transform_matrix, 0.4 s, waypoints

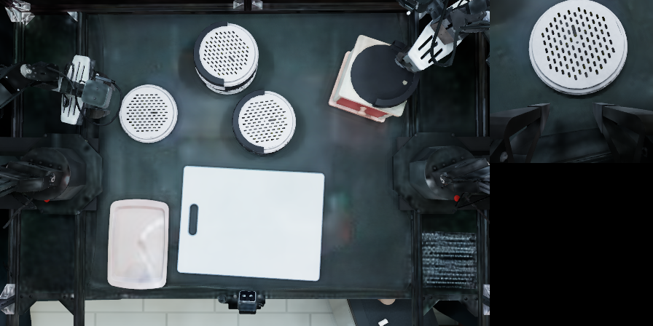R 267 -355 156, 14 13 -98, -69 72 -1, 60. L 184 343 48, -5 -39 -92, -97 23 -4, 49. Camera 2 -5 867, 3 1 -100, 0 -100 -1
right matrix: -0.708 -0.692 0.143 0.267 -0.680 0.722 0.129 -0.355 -0.192 -0.006 -0.981 0.156; gripper: 0.060
left matrix: -0.227 -0.972 -0.053 0.184 -0.890 0.230 -0.394 0.343 0.395 -0.042 -0.918 0.048; gripper: 0.049

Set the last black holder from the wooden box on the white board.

right matrix: -0.708 -0.689 0.154 0.272 -0.675 0.725 0.139 -0.355 -0.207 -0.006 -0.978 0.134; gripper: 0.061
left matrix: -0.205 -0.976 -0.078 0.179 -0.893 0.219 -0.393 0.345 0.401 -0.011 -0.916 0.042; gripper: 0.050
